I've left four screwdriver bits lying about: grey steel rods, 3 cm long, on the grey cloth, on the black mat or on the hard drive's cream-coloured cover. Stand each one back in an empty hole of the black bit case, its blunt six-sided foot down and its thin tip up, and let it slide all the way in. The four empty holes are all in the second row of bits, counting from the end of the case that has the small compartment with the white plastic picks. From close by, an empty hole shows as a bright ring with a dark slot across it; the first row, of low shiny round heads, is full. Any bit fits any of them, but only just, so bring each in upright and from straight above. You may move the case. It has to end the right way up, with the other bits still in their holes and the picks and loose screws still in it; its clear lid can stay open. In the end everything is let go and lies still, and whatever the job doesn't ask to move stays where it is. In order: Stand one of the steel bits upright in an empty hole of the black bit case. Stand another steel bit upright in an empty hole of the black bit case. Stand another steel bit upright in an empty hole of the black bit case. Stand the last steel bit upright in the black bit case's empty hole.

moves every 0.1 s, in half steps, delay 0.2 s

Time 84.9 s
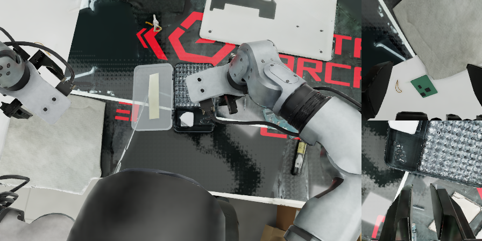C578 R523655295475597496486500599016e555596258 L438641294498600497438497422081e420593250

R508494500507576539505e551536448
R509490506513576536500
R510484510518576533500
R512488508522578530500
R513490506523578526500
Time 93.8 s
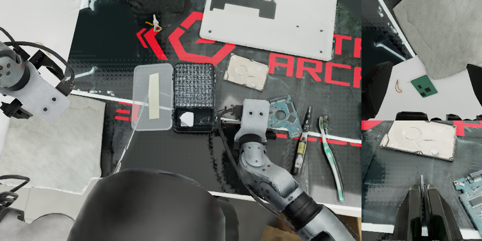C578 R538674295508556582600499491003e564631225 L438641294498600497438497422081e420593250

R485460505476444501498
R478468500474440501498
R482474499475440497498
R489478498476442492498
R491484496475442486498
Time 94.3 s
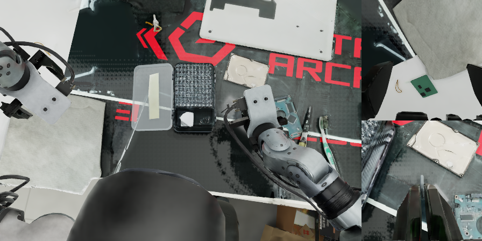C578 R536666295480569570596499528003e571619231 L438641294498600497438497422081e420593250

R496484499479442484498
R498486500480442481498
R502486502484444479498
R498486502485442476498
R496486503487442476498
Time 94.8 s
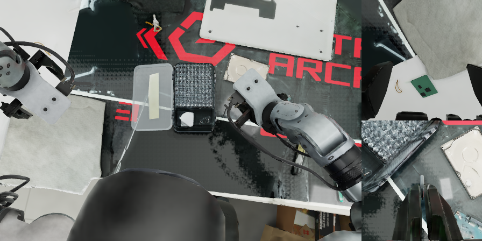C578 R532662294460582541572501569003e570609240 L438641294498600497438497422081e420593250

R497484505493440475498e477482539
R497484507496440476498e476486535
R494480511499440476498
R492478514503438475498
R492480512505438475498
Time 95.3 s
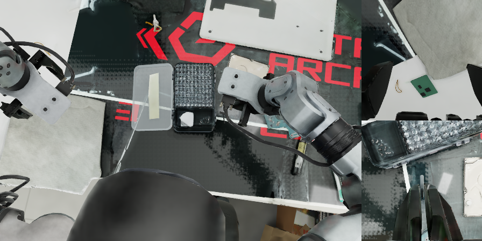C578 R530660293461591512532501595003e565604249 L438641294498600497438497422081e420593250

R492482512508436476498
R490482512510436476498
R488480514512436477498
R487480515514436479498
R487480515517436481498
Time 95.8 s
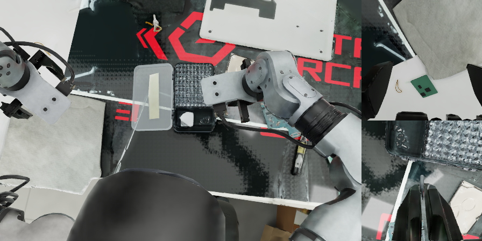C578 R528658294476597498483498598003e559601256 L438641294498600497438497422081e420593250

R484480513517436483498
R482480514519434484498
R481480516522434486498
R481480516522434488498
R478482514523434492498
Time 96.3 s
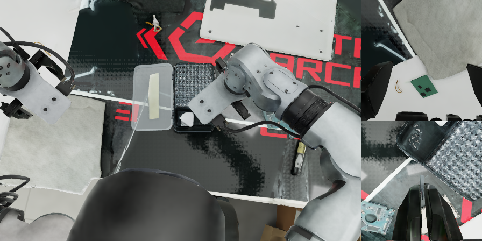C578 R524656295490600498437495578003e555599259 L438641294498600497438497422081e420593250

R476482515523434494498
R474482515524432496498
R472482513524432498498
R474482513524432499498
R474484513523432502498
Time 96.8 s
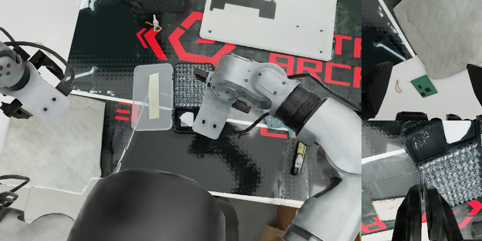C578 R519655296495599509407492537003e554597260 L438641294498600497438497422081e420593250

R472484511521430502498
R472486513521432504498
R472486513520432506498
R472484513520432508498
R474486511518432509498e489506506
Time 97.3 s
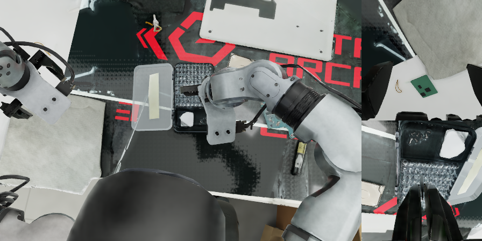C578 R513654297485597517402488484003e552596261 L438641294498600497438497422081e420593250

R474488513516432507498e487508507
R476498513511448506498
R483504516509464502498
R490500512505484503498
R496494511504494501498
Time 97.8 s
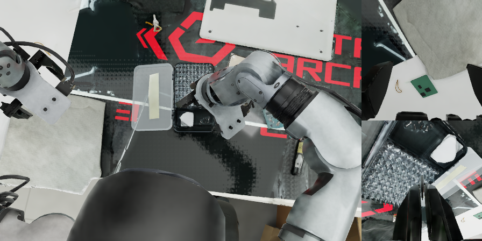C578 R506656297471595514422485439003e550598262 L438641294498600497438497422081e420593250

R500490510
R500490510
R500490508
R500490508
R499490506
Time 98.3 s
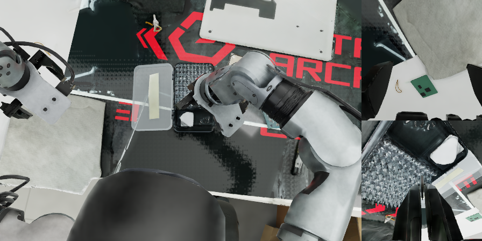C578 R505657297470594514425485435003e549599262 L438641294498600497438497422081e420593250

R499490506
R499492504
R500496502
hold
hold
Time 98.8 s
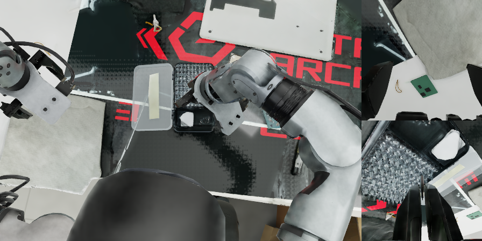C578 R505655298469594515425485435003e549598262 L438641294498600497438497422081e420593250

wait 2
R498502500
R498506502
R496508503
R496510503
R496512501
R498512498
R498514498
R498514498
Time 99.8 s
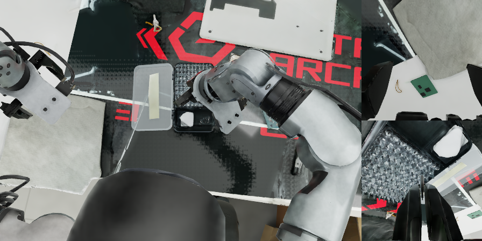C578 R505656299469594515425486435003e548599263 L438641294498600497438497422081e420593250

R499516496
R499516496
R499514496
R500514498
R500514498
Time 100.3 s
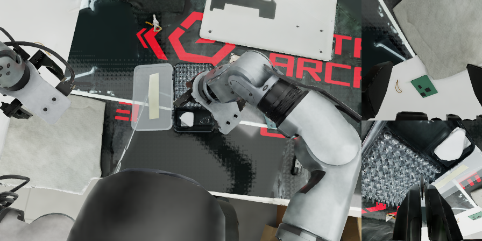C578 R504658299469594515425486435003e548600263 L438641294498600497438497422081e420593250

R499514496
R501512496
R499510496
R499508496
R499508496
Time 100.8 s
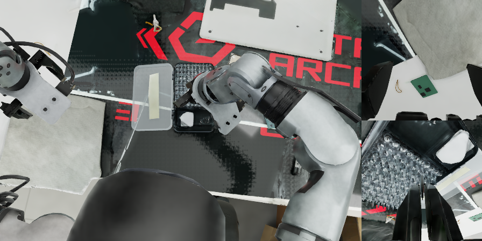C578 R505659299469594516425486435003e548600263 L438641294498600497438497422081e420593250

R499506496
R499504496
hold
hold
hold
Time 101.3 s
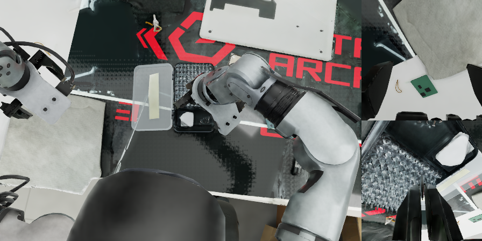C578 R504660299469594515425486435003e548601263 L438641294498600497438497422081e420593250

hold
R500500500
R502504500
R502508502
R500508502
R500508502
R500506502
R500506500513500502498
R502504498525500505498
R499502494532500508498
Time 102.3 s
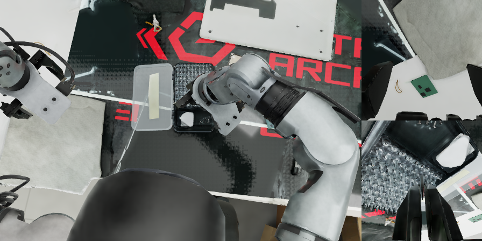C578 R505660299468594515425485435003e549601262 L438641294498600497438497422081e420593250

R497498493534498508498
R497498493530498507498
R497498494528498507498
R495498497517498505498
R496498499509498502498
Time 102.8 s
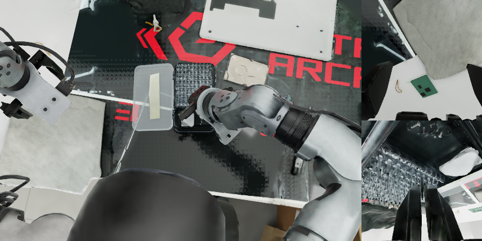C578 R505661298464586536425496434003e557606257 L438641294498600497438497422081e420593250

R496498501
R496502501
R498504500
R498506500
R500500500
